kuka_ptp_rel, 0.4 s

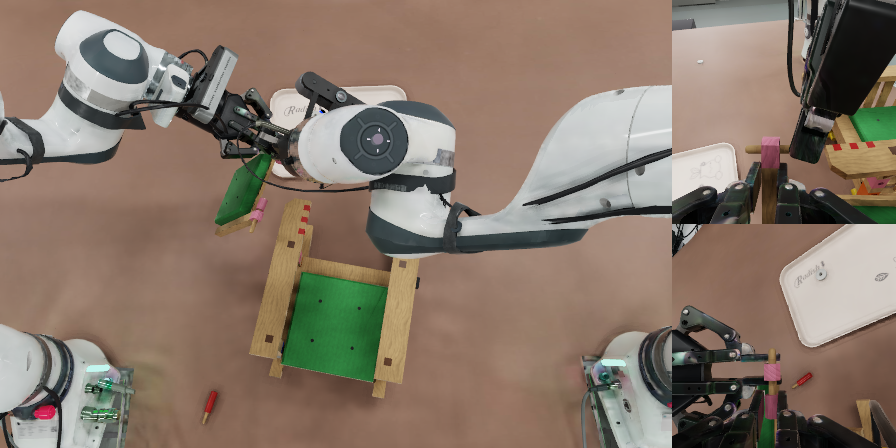R joints 69 12 -7 -117 -30 160 111, 323 109 265, 39 39 -84, -26 -83 -50, 12. L joints -13 1 -17 -137 -75 123 131, 359 121 239, -24 -80 -55, -95 30 -1, 14. Camera -82 7 1034, 35 2 -94, -1 -100 -2

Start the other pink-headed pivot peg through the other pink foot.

R: PTP_REL {A1 -0.08, A2 -0.02, A3 0.08, A4 0.01, A5 0.00, A6 -0.03, A7 -0.03}
R: GRIP(0.0)
L: PTP_REL {A1 -0.02, A2 0.01, A3 0.06, A4 -0.14, A5 0.05, A6 0.03, A7 -0.03}
L: GRIP(0.1)
